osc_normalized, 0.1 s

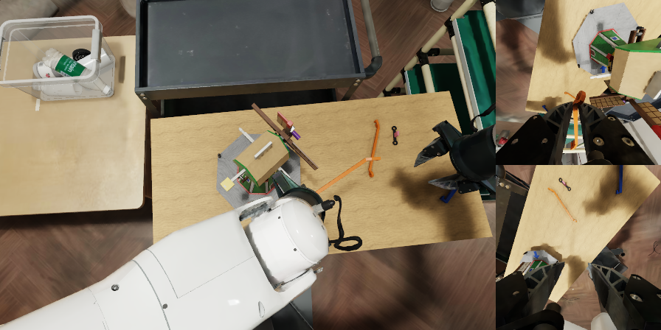R 411 -330 315, -4 20 -98, -82 -56 -8, 39. L 376 -104 296, 33 -35 -87, 85 52 11, 7. Camera 308 22 861, 24 -1 -97, -4 -100 0

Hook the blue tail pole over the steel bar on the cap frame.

[0.004, -0.080, -0.043, -0.048, -0.012, 0.010, -0.06, 0.032, 0.034, 0.061, -0.076, 0.005, 0.083, 1.00]
